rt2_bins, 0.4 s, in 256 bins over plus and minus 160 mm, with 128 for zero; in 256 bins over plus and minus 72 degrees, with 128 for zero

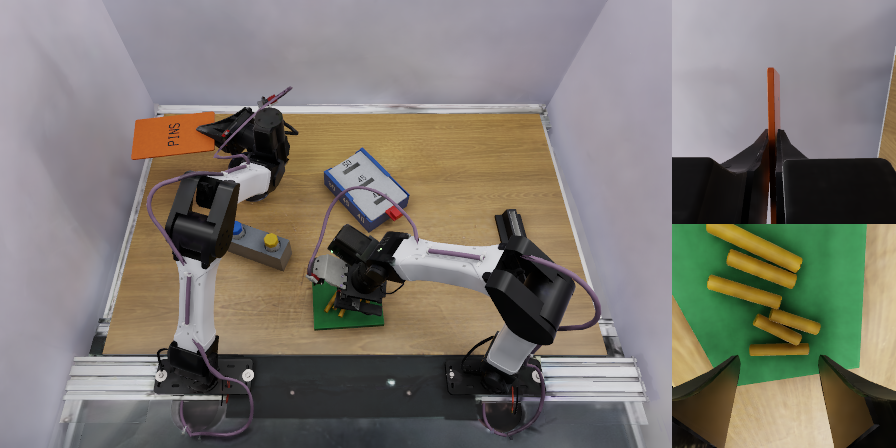R 168 -40 34, 4 27 -96, 99 -11 2, 64. L 511 327 203, 53 85 -1, 0 0 -100, 4. Camera -172 17 979, 49 1 -87, 0 -100 -1

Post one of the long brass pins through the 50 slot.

0 128 129 121 127 129 129 62 128 128 128 128 128 128 255
